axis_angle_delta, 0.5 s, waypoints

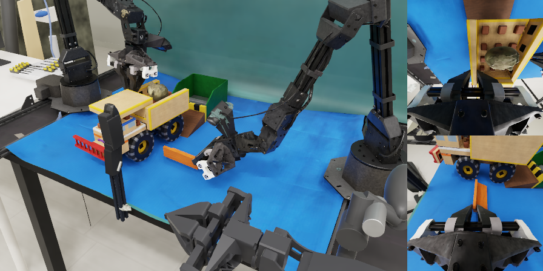R -138 -73 38, 2 87 -49, 100 1 5, 8. L -86 168 152, -12 4 -99, -15 -99 -2, 15. Camera -777 -448 546, 75 42 -51, 49 -87 0

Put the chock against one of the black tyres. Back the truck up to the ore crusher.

right position: 0.0 0.0 0.0; rotation: -0.63 -0.27 0.73 0.1; gripper: 0.0
left position: 2.5 -0.7 0.5; rotation: -0.07 -0.84 0.54 1.6; gripper: 0.0
